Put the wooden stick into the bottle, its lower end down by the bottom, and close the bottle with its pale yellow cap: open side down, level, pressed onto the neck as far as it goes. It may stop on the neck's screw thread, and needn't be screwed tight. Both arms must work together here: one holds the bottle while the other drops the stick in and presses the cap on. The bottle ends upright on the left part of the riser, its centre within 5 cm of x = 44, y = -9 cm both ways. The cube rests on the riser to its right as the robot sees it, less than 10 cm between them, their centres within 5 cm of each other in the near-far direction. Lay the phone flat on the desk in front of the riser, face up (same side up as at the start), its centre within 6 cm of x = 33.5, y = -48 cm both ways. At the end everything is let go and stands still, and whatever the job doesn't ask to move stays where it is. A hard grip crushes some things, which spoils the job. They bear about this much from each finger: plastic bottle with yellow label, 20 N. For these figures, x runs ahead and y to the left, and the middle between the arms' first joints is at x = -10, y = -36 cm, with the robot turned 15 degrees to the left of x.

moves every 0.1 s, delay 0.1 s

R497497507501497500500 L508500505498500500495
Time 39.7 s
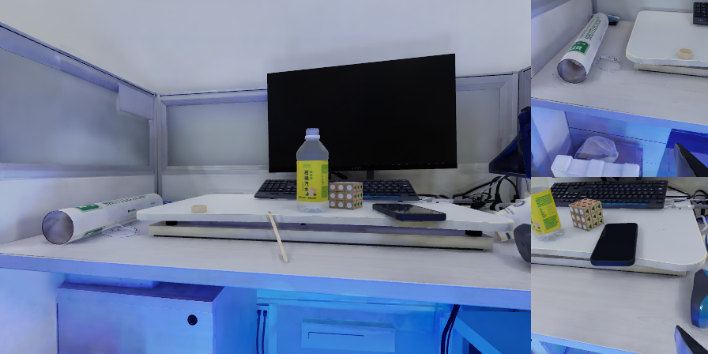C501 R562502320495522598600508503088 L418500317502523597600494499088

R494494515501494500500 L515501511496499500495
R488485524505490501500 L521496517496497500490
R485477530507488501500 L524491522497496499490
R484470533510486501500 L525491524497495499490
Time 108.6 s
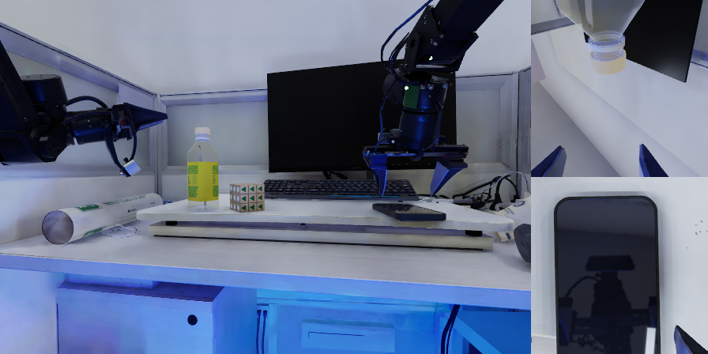C501 R560516379505591541599499489087 L445477391586480547452501588046

R502513507
R501510506501499500500
R501508505
R501505503
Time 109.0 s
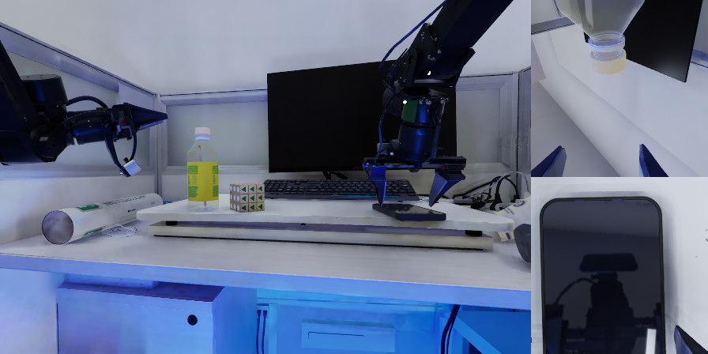C501 R561520381505591541599499488087 L445477391586480547452501588046

R501506503
R500507503
R500508504
R500506503
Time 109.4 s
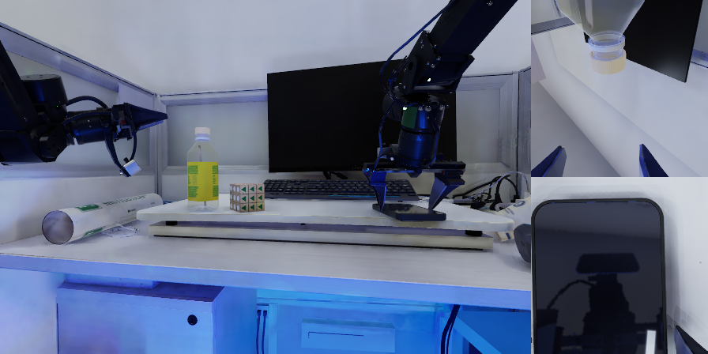C501 R561523382506591541599499488087 L445477391586480547452501588046

R500503502
hold
hold
hold
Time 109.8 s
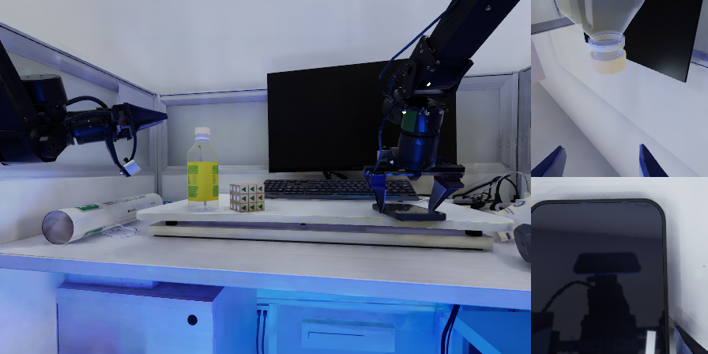C501 R562524382506591541599499488087 L445477391586480547452501588046

R499501501500498501460
R499500501500499501460
R500500500500499500460
R501500500500500500460
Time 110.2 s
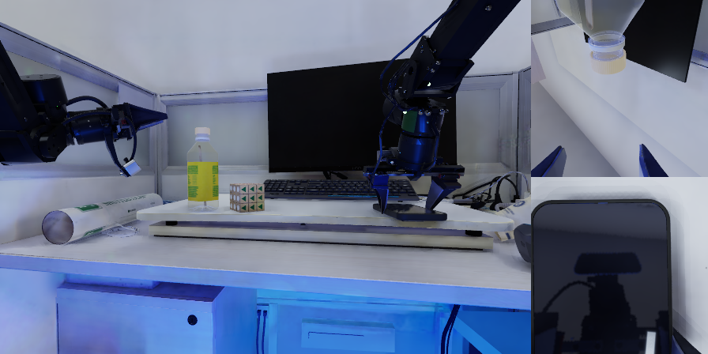C501 R561524382505591541599500489079 L445477391586480547452501588046

R500500500500500500460
R500495499
R500490498500499500490
R497486493500494500490
R494482489500490500490
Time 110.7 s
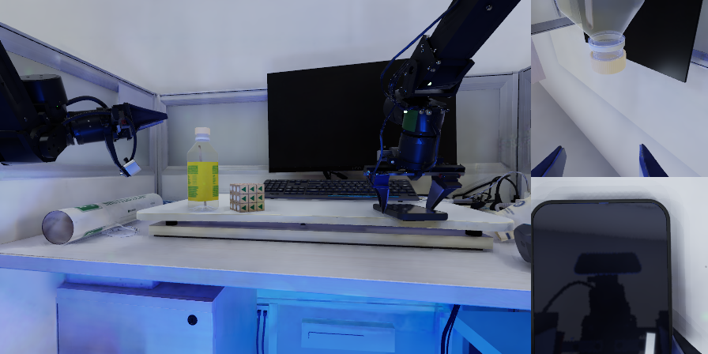C501 R562524382504591540600499491079 L445477391586480547452501588046

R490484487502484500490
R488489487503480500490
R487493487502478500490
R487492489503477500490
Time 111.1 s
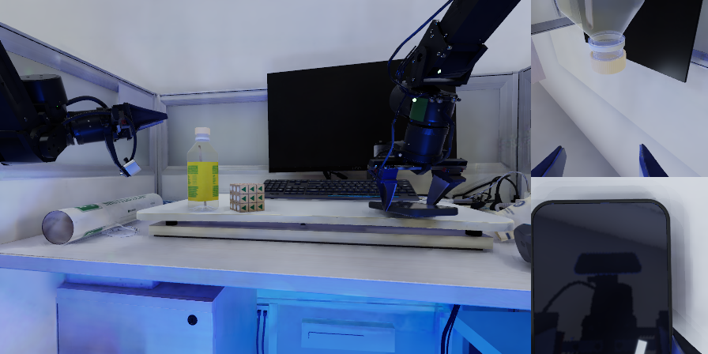C501 R559522375497592538599499510079 L445477391586480547452501588046

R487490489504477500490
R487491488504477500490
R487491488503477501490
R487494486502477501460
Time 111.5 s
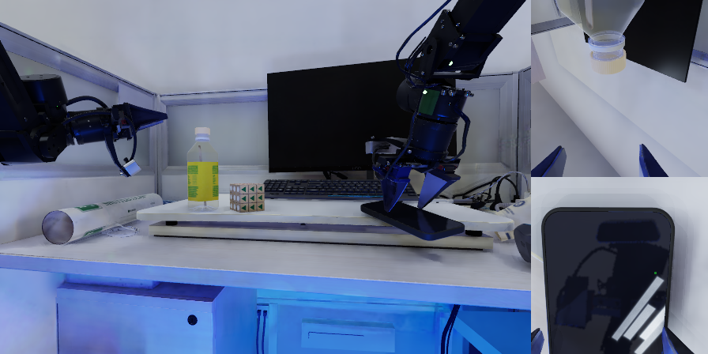C501 R554520370486591538593499537062 L445477391586480547452501588046

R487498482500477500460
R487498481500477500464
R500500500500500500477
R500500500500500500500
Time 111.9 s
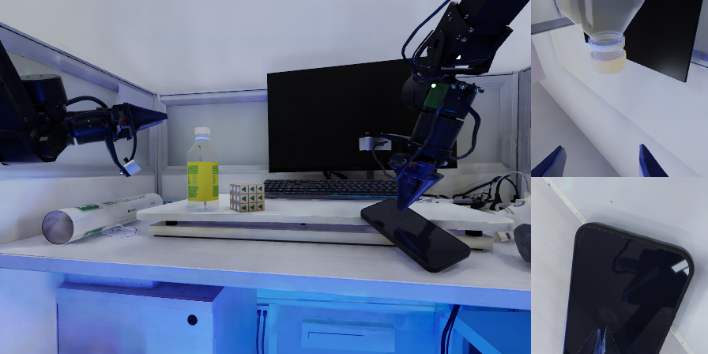C501 R551520365477591534581498559002 L445477391586480547452501588046

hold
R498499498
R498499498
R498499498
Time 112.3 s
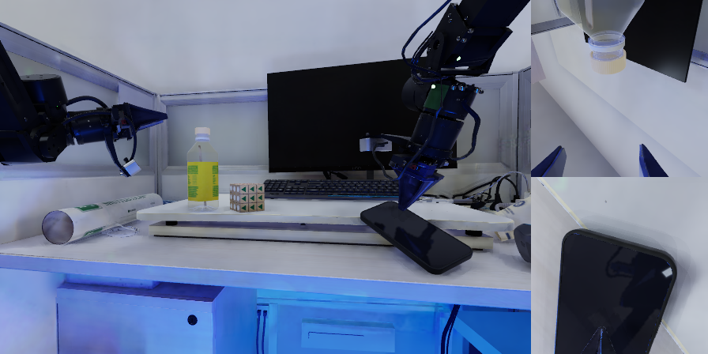C501 R551520365478591535581497558000 L445477391586480547452501588046

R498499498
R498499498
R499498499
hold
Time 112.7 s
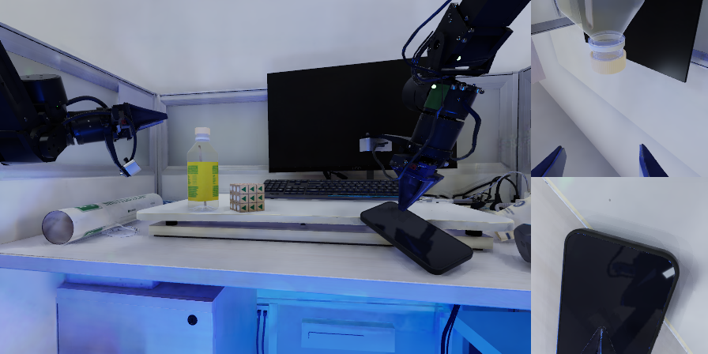C501 R551520365478591534581498559000 L445477391586480547452501588046

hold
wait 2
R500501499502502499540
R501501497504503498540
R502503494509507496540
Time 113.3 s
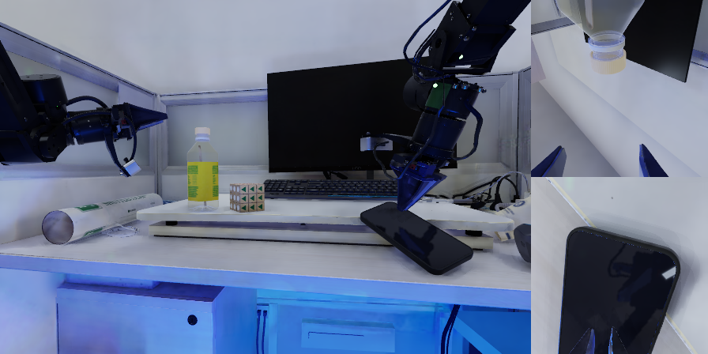C501 R551520364478591535581497558021 L445477391586480547452501588046

R503504493514511495540
R504503494516512494540
R505501497516512494528
R504500500512510495511
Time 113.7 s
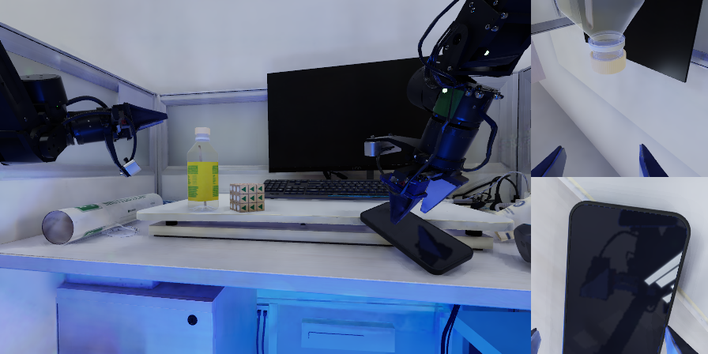C501 R552522359488586549586485548081 L445477391586480547452501588046

R504499500510508496500
R504500499509508497500
R504501498510508496500
R503500499509507497500
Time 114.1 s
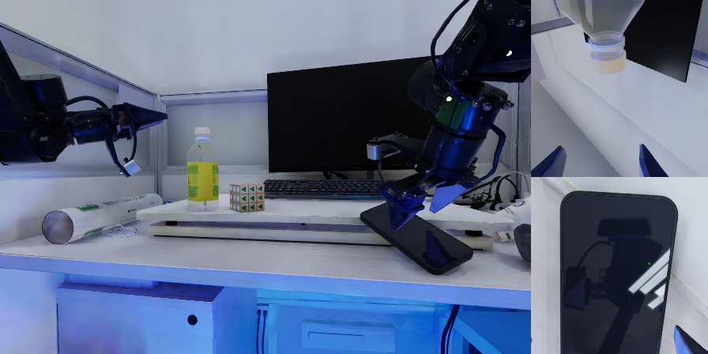C501 R552522357495581558589477539087 L445477391586480547452501588046

R503499500508507497500
R504499500508507497500
R503499501506505498500
R503498502503503499500
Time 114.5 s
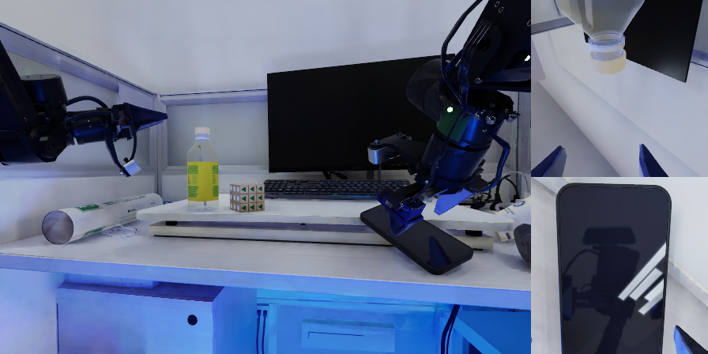C501 R552523355502575566591471531087 L445477391586480547452501588046

R502497503
R502498502
R503499502
R503499502
R502499502
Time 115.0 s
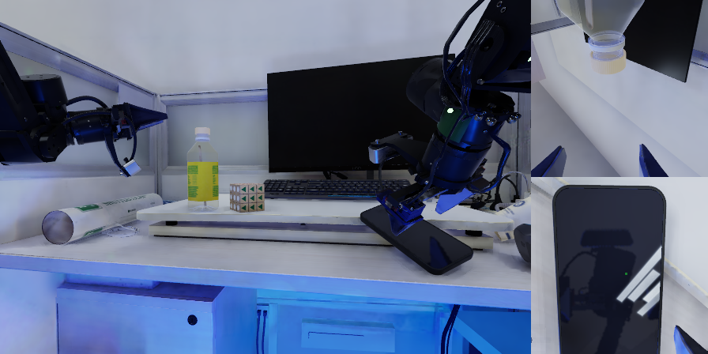C501 R553523356503575567591470529087 L445477391586480547452501588046

R501499502
hold
hold
hold
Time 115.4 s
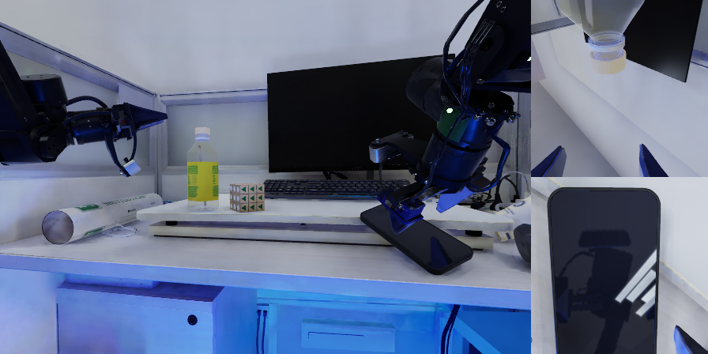C501 R553523356504574567591470528087 L445477391586480547452501588046

hold
R500502502
R500504504
R501508508
R501510510
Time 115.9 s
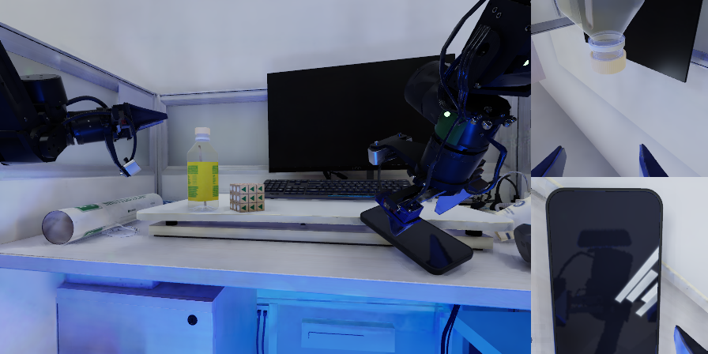C501 R553524357504574567591470528087 L445477391586480547452501588046

R500508508
R499506507500499501500
R499506507
R500506506
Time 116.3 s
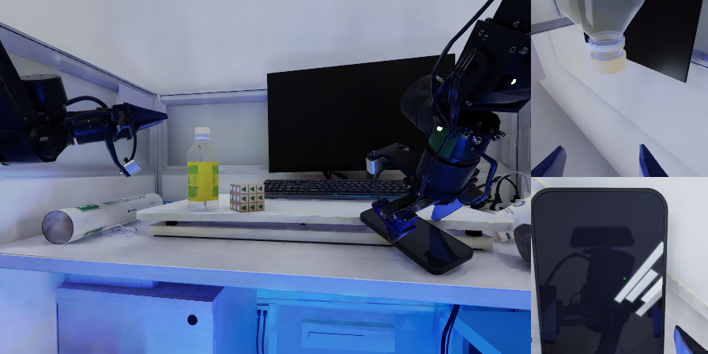C501 R554527360505574567591469527087 L445477391586480547452501588046

R499506505
R499504504
R499504504
R499505505499498501500
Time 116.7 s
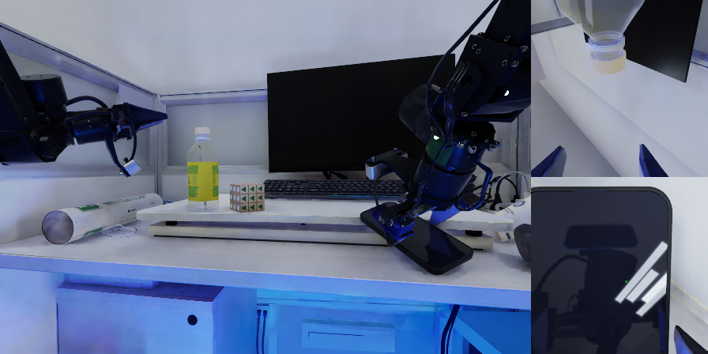C501 R554529362505574567591470527087 L445477391586480547452501588046

R499504503
R498502500
R498500499
hold
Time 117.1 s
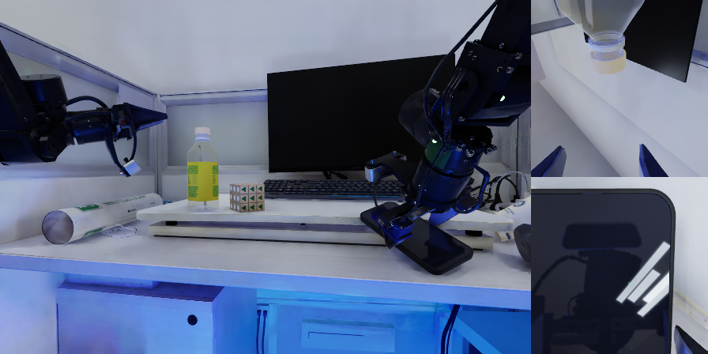C501 R554530363504575567591470528087 L445477391586480547452501588046

hold
hold
hold
hold
hold
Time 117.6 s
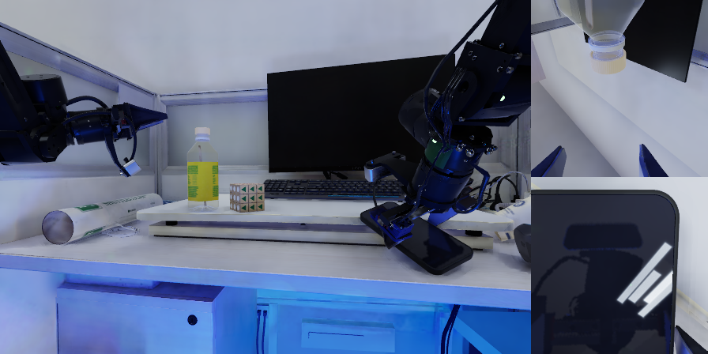C501 R554530363503575566591471529087 L445477391586480547452501588046

hold
R500500500500500500460
R500500500500500500460
R500500500500500500460
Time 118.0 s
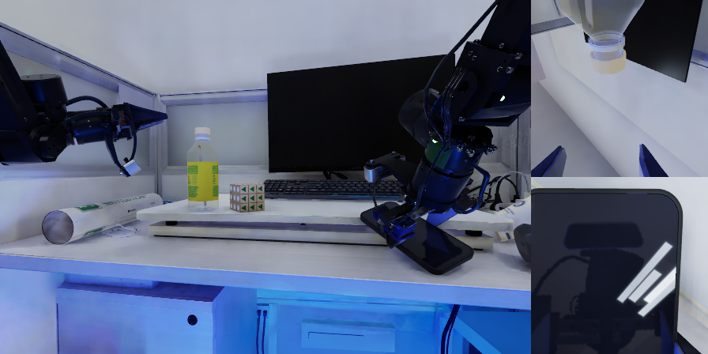C501 R553530363503575566591471529079 L445477391586480547452501588046

R500500500501500500460
R500500500501500500460
hold
hold
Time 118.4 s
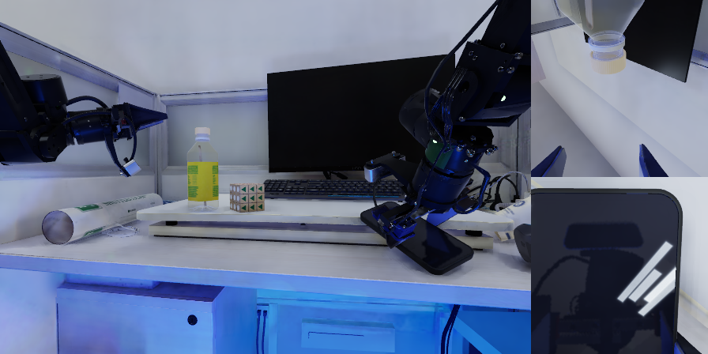C501 R553530363503575566591471529079 L445477391586480547452501588046

R500498500500500500490
R500497500499499501490
R499495498497496501490
R497493497496493501490
R496494496496488500490
